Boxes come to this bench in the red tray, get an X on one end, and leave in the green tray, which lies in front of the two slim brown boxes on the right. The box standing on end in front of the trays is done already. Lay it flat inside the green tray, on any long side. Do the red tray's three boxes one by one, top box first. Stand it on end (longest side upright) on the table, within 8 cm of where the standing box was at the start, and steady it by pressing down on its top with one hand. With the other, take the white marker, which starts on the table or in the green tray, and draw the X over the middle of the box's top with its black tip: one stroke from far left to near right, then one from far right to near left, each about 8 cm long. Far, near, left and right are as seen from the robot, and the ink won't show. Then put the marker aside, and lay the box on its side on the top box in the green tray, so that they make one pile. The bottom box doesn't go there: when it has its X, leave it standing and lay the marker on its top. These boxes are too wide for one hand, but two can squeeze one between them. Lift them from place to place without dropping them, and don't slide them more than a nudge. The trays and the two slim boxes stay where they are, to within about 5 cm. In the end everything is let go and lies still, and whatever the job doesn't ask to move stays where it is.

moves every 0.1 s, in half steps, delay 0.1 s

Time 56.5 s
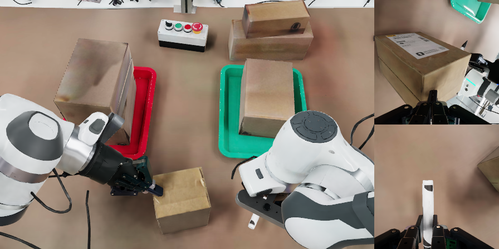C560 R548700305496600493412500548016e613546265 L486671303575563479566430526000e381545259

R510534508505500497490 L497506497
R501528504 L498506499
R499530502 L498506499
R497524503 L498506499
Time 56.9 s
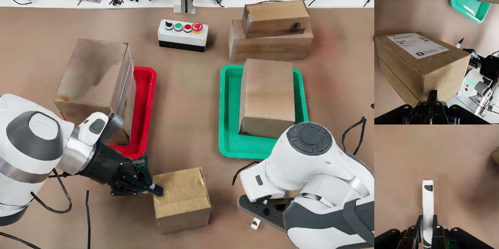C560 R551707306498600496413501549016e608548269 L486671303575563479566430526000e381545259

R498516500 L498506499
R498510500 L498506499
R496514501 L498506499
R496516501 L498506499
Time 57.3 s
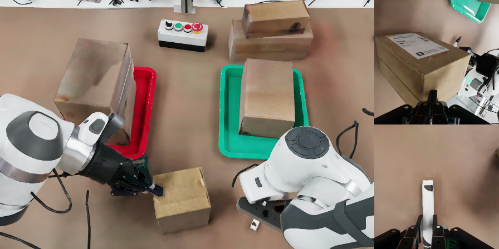C560 R551710306498600496413500549016e605550271 L486671303575563479566430526000e381545259

R496516501 L498506499
R496514501 L498506499
R496508501 L498506499
R496506501 L498506499
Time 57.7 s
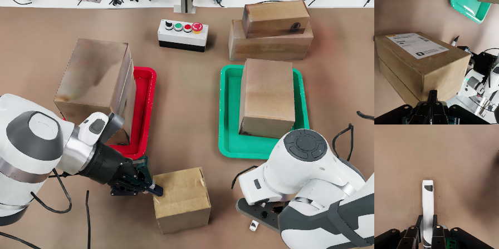C560 R551712306498600496413500549016e603551272 L486671303575563479566430526000e381545259

R498506500 L498506499
R498506500 L498506499
R498506500 L498506499
R498506500 L498506499
R498506500 L498506499
R498506500 L498506499
R498504500502498500525 L493492498
R498504500500498500525 L487480497
R498500500500500500525 L468474497
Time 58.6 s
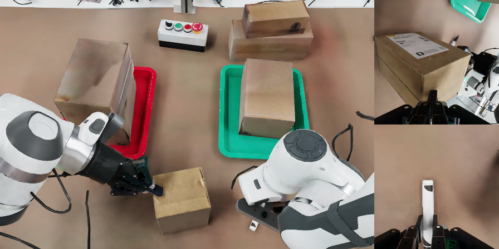C560 R551712306498600496412500548025e603551272 L485670303574564479567430526000e380544258

R499496502500500502516 L457472500
R499476502500500502507 L442484499498500500500
R500458500 L438490498496502501500
R496442501496508499500 L455504501491504506500
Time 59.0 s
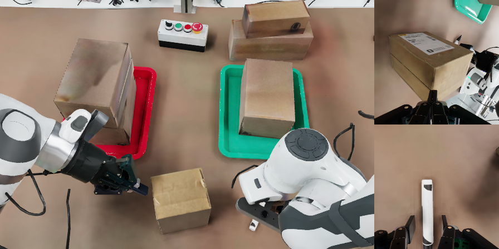C560 R550708306497600496413499549041e605550270 L475668303573565479568432526000e374543255

R490444502489516498500 L474512502486504510500
R490466502485526495494 L491534498486504512500
R492484500482530492494 L494548493488500509500
R494496499484530492495 L497556486487496505500
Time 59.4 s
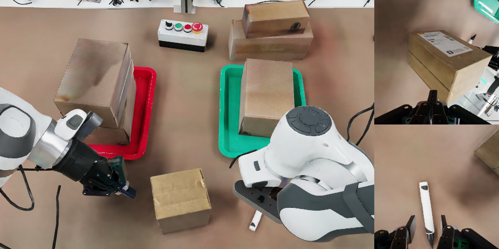C560 R549701306499599487423507563035e611547268 L470676301567568471574440531000e376544258

R490494500482532492500 L503556485488494503500
R492492500482532492500 L503552485487492499500
R490492502482532492500 L501548485486488495500
R488494501482532494495 L500530492484486492500
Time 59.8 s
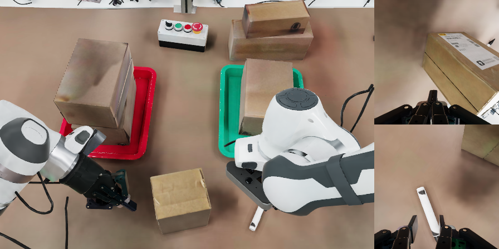C560 R547699306499597475441520579035e609549271 L470688298569566469572444541000e385546266

R487496499480532494495 L499518496479486491500
R488494501480532494494 L502504501479488489500
R486494501482532494500 L503500503479488491500
R485494499482532492495 L505498505482490492500
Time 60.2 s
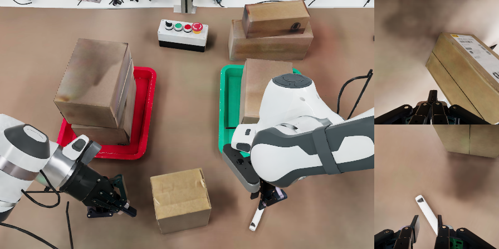C560 R545698306495592462463534587027e606550274 L469691296575557466565448556000e389548272

R485494499482532492500 L505492505484492494500
R484494502482532492494 L504492507490494494500
R485494499482532494500 L503492505
R485494497482532494495 L503494503
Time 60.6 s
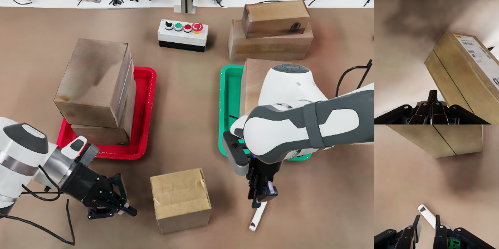C560 R542697306490587452487547588022e604552277 L470691297578553465561451562000e391550275

R483494498484532494500 L503494503
R483494498484532492495 L503494503
R483496496484532492500 L503494503
R481496498484532494495 L500496502
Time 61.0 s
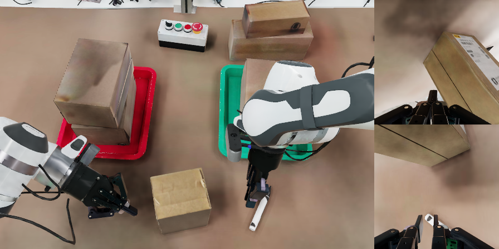C560 R539696305482582445511557581016e603553279 L470691297578552465561450562000e391550275

R481494498484532494500
R481494496484534494495
R481494496484534494500
R481496498484532494495
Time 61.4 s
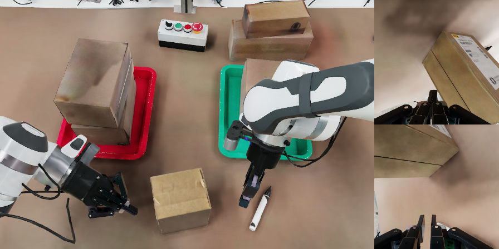C560 R535695304471576442534564569010e602554281 L470691297578552465560450562000e390550275

R483496498484532492500
R482496500482532492500
R482494500482532492500
R484494502482532492500
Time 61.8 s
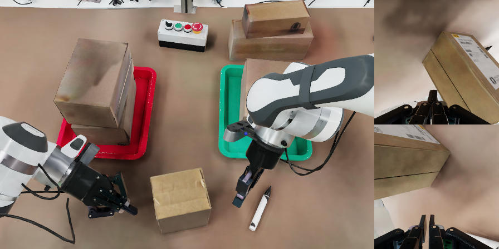C560 R531694304462571441553570549007e602555283 L470691297578552465560450562000e390550274

R484494502481530490500e507504513
R486496501479530491495e506504515
R487496505479530491495
R487496505479530491495
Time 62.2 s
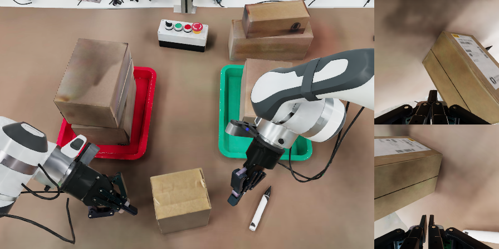C560 R528693305452565441567571524002e603555285 L470691297578552465560450562000e390550274

R486494503479528489500
R489494507479528489500
R492496510478526487500
R490496511478526487499
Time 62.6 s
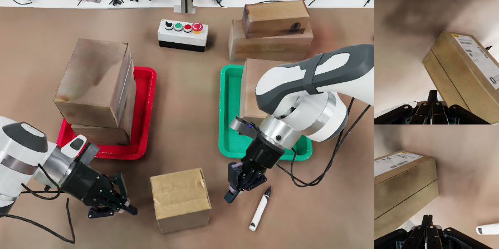C560 R526692306446561442575566498002e603556286 L470691297578552465560450562000e390550274

R490496511478526485499
R492494508483524488499
R494494508485520489499
R497496503492510494499
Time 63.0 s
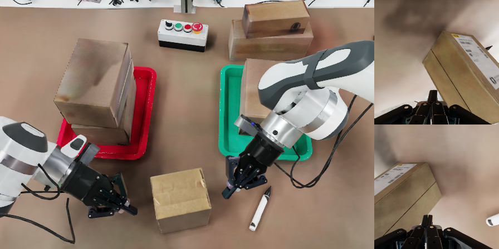C560 R524691308441558444579556476002e603557287 L470691297578552465560450562000e390550274

hold
hold
hold
R489504496 L511504502
R478508495 L521510503
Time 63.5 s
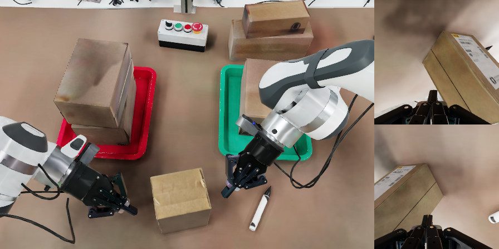C560 R523691308441558444579556475002e602557287 L470690297578552465560450562000e392550275

R461516491 L543518508
R450520489 L554524510
R455514492 L548518511
R464506494 L535508508
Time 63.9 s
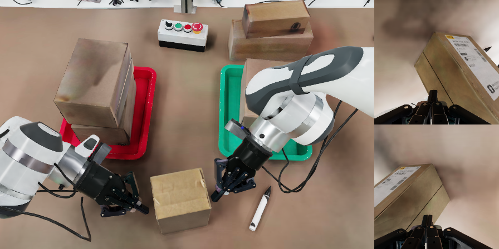C560 R515694306442559444580555476002e598559287 L479693299578552465561450562000e396552278

R475500498 L525502508
R479500497 L524504505
R479502497 L524506505
R476502495 L526504506
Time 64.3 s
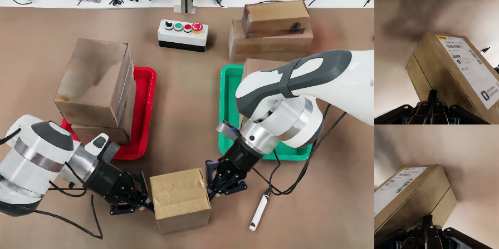C560 R511694306442559444580555475001e597560288 L482693300578552465561450562000e398553278

R478498495 L524500505
R478494495 L524496505
R478478495 L523478503
R480460494 L523462503
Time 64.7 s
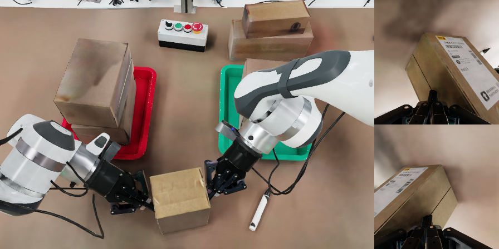C560 R511694306442559444580555476001e597560287 L482693300578552465561451562000e397553278

R478444495 L522446505
R478440495 L522444505
R478462493 L522466505
R478480493 L521484503
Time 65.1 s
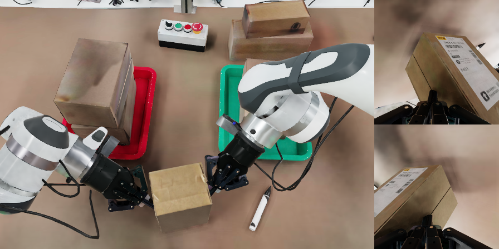C560 R511686306442560444580555476001e600556284 L482685300577553465561451562000e393550273

R478492493 L521494503
R478490495 L522494505
R478490495 L522492507
R478490495 L522492507
R478490495 L522492507
R478490495 L522492507
R487476507507502504500 L529480518510500498500
R494462518515504505500 L538468530518502498500
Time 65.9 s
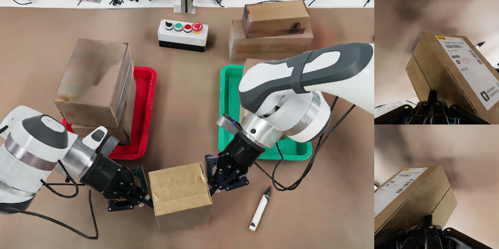C560 R512686307442561445580555477001e603554281 L482685300577554466562450560000e391549272

R509440531528506504500 L552446545529504499500
R514430534534506504500 L559438550535504500500
R519430539536508504500 L563436557539504499500
R519436537534508504500 L563440555536506497500
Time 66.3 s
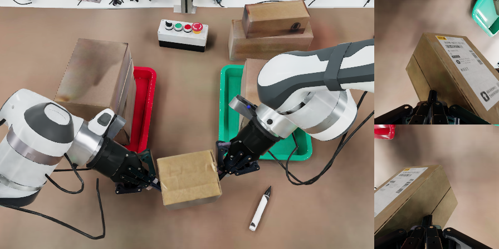C560 R519674316440571464579560488001e613548272 L489675310575562477565438544000e389547267

R520442540536506506500 L564446561536506497500
R520444542536506506500 L566446562537506499500
R521452538532504505500 L565452556534504498500
R519458537530504503500 L564460553531504499500
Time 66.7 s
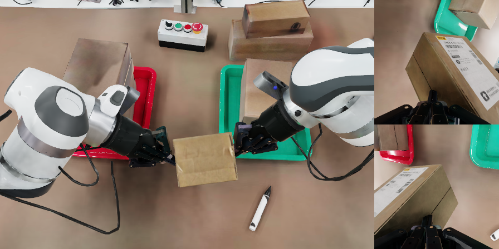C560 R527665326437577487577563501001e624544262 L497666323574567491567430523000e389547266

R508470525521502503500 L552474539522504497500
R510472526521502503500 L555474542522504499500
R514472532524502505500 L558474546526506498500
R511474528522504505500 L556474544524504498500
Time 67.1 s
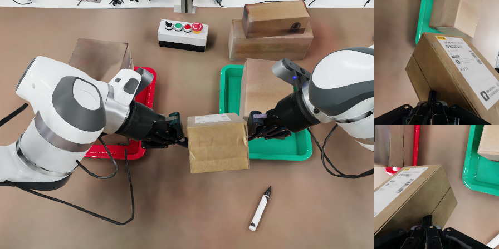C560 R534660336437578504578562510001e630543257 L504662333573569501568427507000e392548267

R512480526520502506500 L557482542522504497500
R512480534526500504500 L559482548526504498500
R512480534524502505500 L559482548522502497500
R515486527520502506500 L560488543522504497500
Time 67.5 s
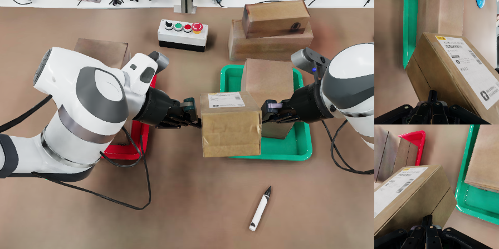C560 R540658343437576518578560518001e632543255 L510660341572568510569428494000e397551270

R514488534524500505500 L559486550524506498500
R515488538524500505500 L562488551524504498500
R515496538522500505500 L561494549522504499500
R512498540522500505500 L559496550524504496500
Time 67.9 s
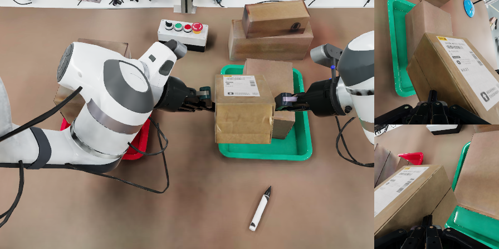C560 R549658352438571533578556527001e633543256 L519659353572567520569432478000e405556276

R515500546524500507500 L562496553524504496500
R517504545524500507500 L564500551524504496500
R517506545524500507500 L564504551522504499500
R518508551524500505500 L566504552524504496500
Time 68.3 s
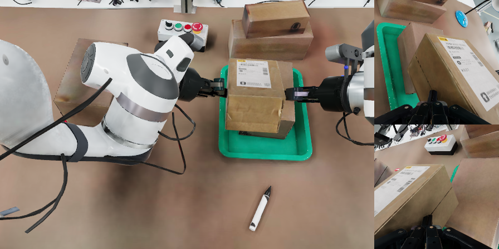C560 R556659362438564545578553533001e631543259 L526660363572563528569436466000e412562280

R501504531515500505500 L549502532514504497500
R501504531515500505500 L548502530514504497500
R506504535519498504500 L552502537518506498500
R521510555524500507500 L568506552524506496500
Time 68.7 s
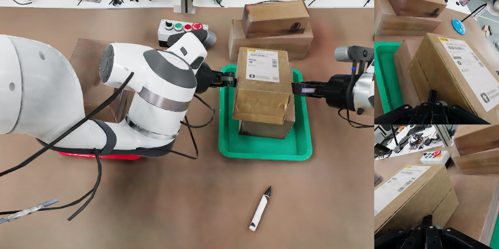C560 R563661371439557555579547538001e629544263 L533662374573559535568442455000e420570284

R508510535516498506500 L555508530516504496500
R503510530517500504500 L550508527514504499500
R504510532519500502500 L548506530518504498500
R512518542519500504500 L556514538518504496500
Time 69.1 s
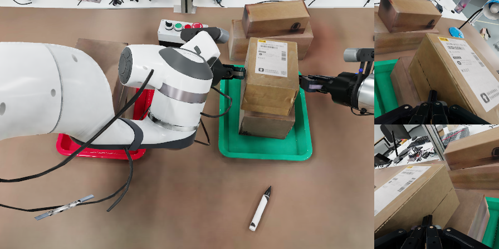C560 R570664379440548564580543542001e627545269 L540665383573555541568449446000e426580287

R504518532514498505500 L549514525514504497500
R490514517509498504500 L535512508508504498500
R482516504507496502500 L526514498
R480522501 L524522490
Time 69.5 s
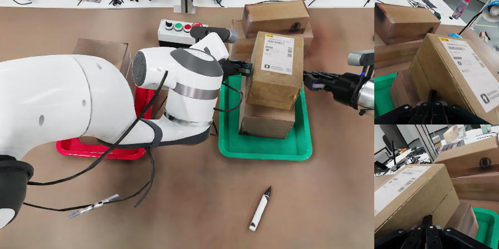C560 R574669384440544567580541544001e625546275 L544670388573552544568453443000e431588289

R482514502 L527514492
R480508503 L525508492503504495500
R480506501 L524506488503504495500
R477510499 L521510487
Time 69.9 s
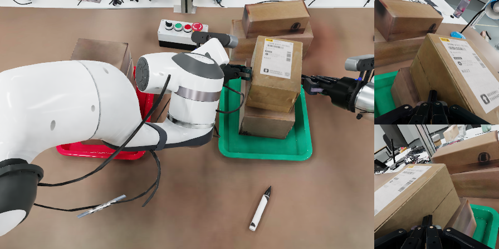C560 R574673384440544567580541545001e624547278 L544673389573552544567454442000e432591290

R479510499 L523510486
R480508501 L524508488
R480504501 L523500486
R479502499 L523500486
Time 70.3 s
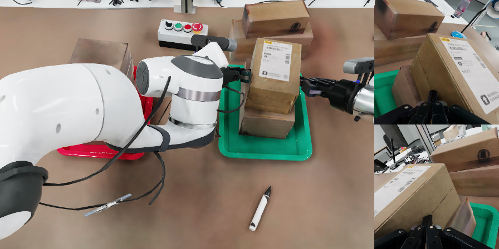C560 R574675384440543567579541545001e623548279 L544675389573551545567454442000e433592290

R479500499 L523498484
R479500499 L523498484
R479500499 L523498484
R479500499 L523498484
R479500499 L523498484
R479500499 L523498484
R497500497 L503498487
R515500494 L485498489
R533486490499496504500 L457492494495504497500
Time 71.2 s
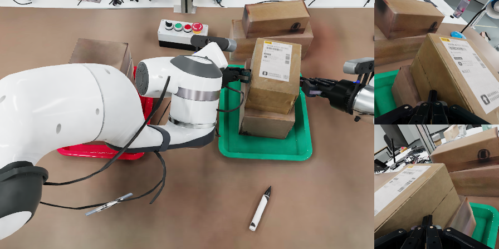C560 R575675384439543566579541546001e624548278 L544675389575550543566453441000e431589290

R547470491495496505499 L434490501494502501500
R546462493495494505499 L435490503494502501500
R525440494487490507499 L428476501488504501500
R508418492482486510499 L418458499480504503500
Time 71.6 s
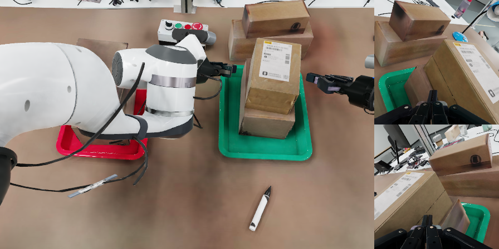C560 R583668383434543562575547547001e629546272 L530671390575552541566450443000e424579290

R488414493479488507499 L416452502480506503500
R476436493480492503499 L428464499486506501500
R459460491482492500499 L443482495488504501500
R475472498490496500499 L468490495492500502500
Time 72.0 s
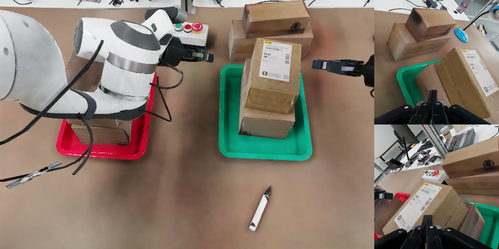C560 R578653381428548551570556545001e634544263 L514662392575557533565445447000e413568290

R473478498489500498499 L461482499494502499500
R453488493486500495499 L450484498494502501500
R431478494484498492499 L432476500492504500500
R459482500490500494499 L456480498
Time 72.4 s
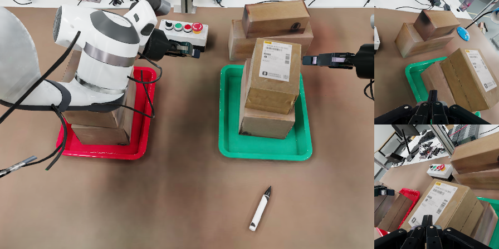C560 R568648380430554546571558540001e633544261 L503657393575558530564443449000e407563288

R467496498490500494499 L462490495
R454500497488502493499 L454492497
R425498497487502489499 L430480500498500499500
R451500501492502492499 L454484499
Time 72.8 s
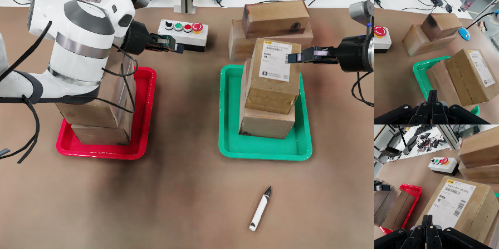C560 R558647379433561542574557535001e630544262 L493653393576558529564442450000e401558286

R464504503492504494499 L458494496
R455504501490504492499 L454496497502502501500
R425502495489504488499 L430488498504502499500
R451506499494502491499 L454488497
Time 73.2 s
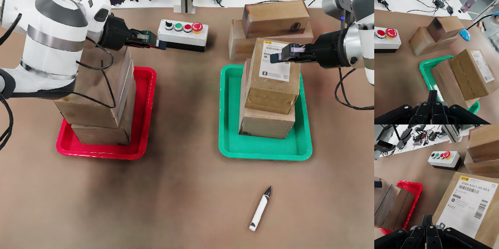C560 R550647379437566540577556531001e627544264 L484652394576558528563442449000e396555284

R462506503494502493499 L458496496503502497500
R453504503490504494499 L452498495506500499500
R425506497489504488499 L427492497507498496500
R452508499494504491499 L455492494
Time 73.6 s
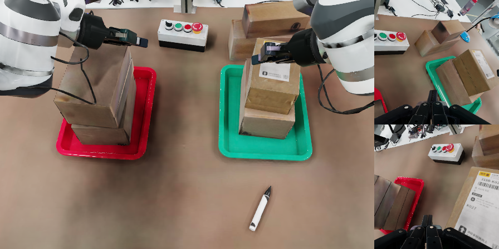C560 R539648378441572537581553526001e622545268 L472650394577556530562442447000e390552282

R463506501494504493499 L462498497505502497500
R453506501495502495499 L452500499508502498500
R425510497494502491499 L426496499509500496500
R453512501497504495499 L453492495505500495500
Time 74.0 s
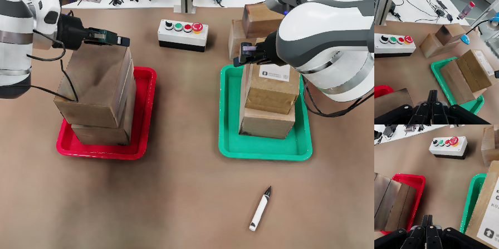C560 R525650377446577535584549522001e616547271 L458648394579553532561444444000e385550279

R464510503497504495499 L462496495505500497500
R453510501 L452498499508500498500
R428516499499502494499 L426494499509498496500
R453514503 L455494494505500495500
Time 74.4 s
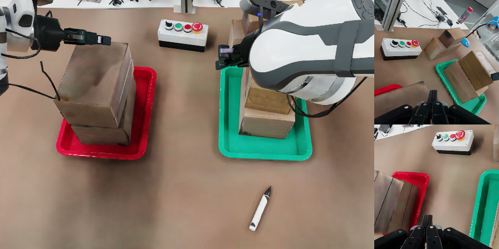C560 R515652377449579535586547519001e611549275 L447647393580549535560445442000e380548276

R462512503501504496499 L462500495506500499500
R453512501502504500499 L452502499508500498500
R430524498503504497499 L424500500509500496500
R455520502 L453496495507502496500
